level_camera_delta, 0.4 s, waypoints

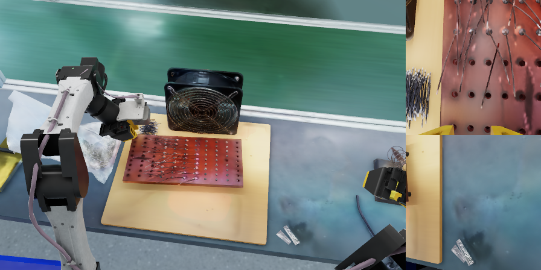R 390 742 346, -39 76 52, 85 52 -12, 94. L -187 843 568, 50 86 4, -3 6 -100, 18. Camera 968, 0 84 55, 100 0 0

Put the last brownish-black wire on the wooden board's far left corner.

R500500500500500500500 L512516501502527496501
